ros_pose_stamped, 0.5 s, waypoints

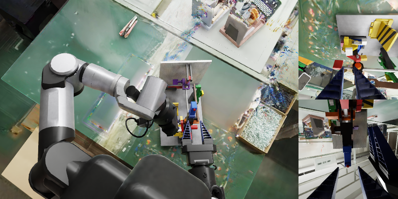R 340 -29 274, 81 55 -20, -56 83 1, 44. L 318 21 196, 8 -36 -93, 82 56 -14, 24. Camera 118 25 1130, 24 15 -96, 53 -85 0
right_pose: {position: {x: 0.3403, y: -0.0294, z: 0.2741}, orientation: {x: -0.224, y: 0.742, z: 0.188, w: 0.603}}
right_gripper: {position: 0.0438}
left_pose: {position: {x: 0.3178, y: 0.0208, z: 0.1958}, orientation: {x: 0.447, y: 0.875, z: -0.142, w: 0.121}}
left_gripper: {position: 0.0237}

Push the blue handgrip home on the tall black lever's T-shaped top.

right_pose: {position: {x: 0.3412, y: -0.0285, z: 0.2790}, orientation: {x: -0.225, y: 0.738, z: 0.189, w: 0.608}}
right_gripper: {position: 0.0452}
left_pose: {position: {x: 0.3183, y: 0.0246, z: 0.2074}, orientation: {x: 0.450, y: 0.874, z: -0.140, w: 0.122}}
left_gripper: {position: 0.0354}
